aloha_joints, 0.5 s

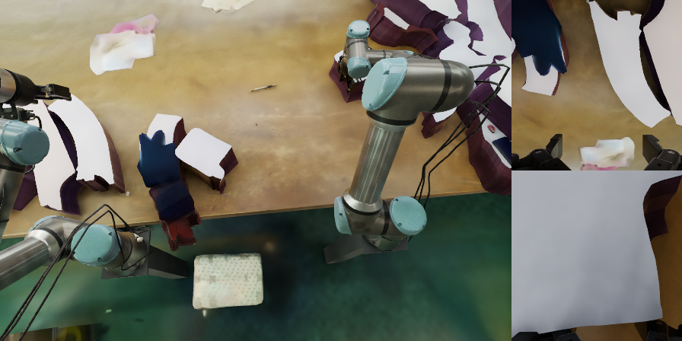R joints 81 -60 97 -130 -97 -115, 649 -471 55, 4 -13 -99, -96 -27 0, 64. L joints 72 -127 113 -104 -81 -16, 375 529 430, 49 0 -87, -1 100 0, 87. Camera -180 3 1058, 41 -3 -91, -9 -100 -1
[1.256, -2.211, 1.965, -1.817, -1.420, -0.287, 1.00, 1.411, -1.052, 1.690, -2.267, -1.695, -2.000, 0.73]

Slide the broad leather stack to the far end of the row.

[1.256, -2.211, 1.965, -1.817, -1.420, -0.287, 1.00, 1.265, -0.872, 1.378, -2.135, -1.700, -1.989, 0.74]
